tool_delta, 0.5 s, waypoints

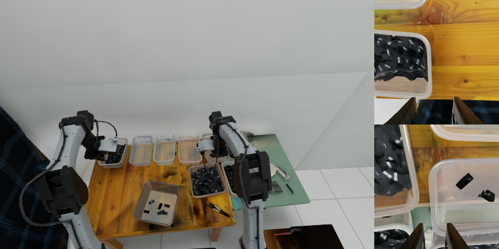R 120 787 523, -1 100 10, -9 -10 99, 21. L -403 727 485, 6 99 11, 5 10 -99, 32. Camera 887, -2 74 68, 100 3 0

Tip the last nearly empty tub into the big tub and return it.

R491510523497500499499 L500500500500500500501
